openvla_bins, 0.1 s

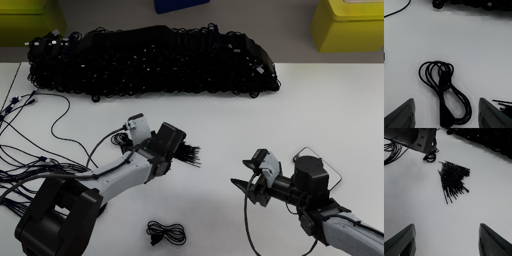R 129 117 777, -77 -24 58, 56 -70 44, 60. L -173 41 881, -51 -26 82, 84 -37 40, 60. Camera 850, 0 -51 -86

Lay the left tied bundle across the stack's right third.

115 146 126 129 124 114 155 130 130 128 129 128 127 157
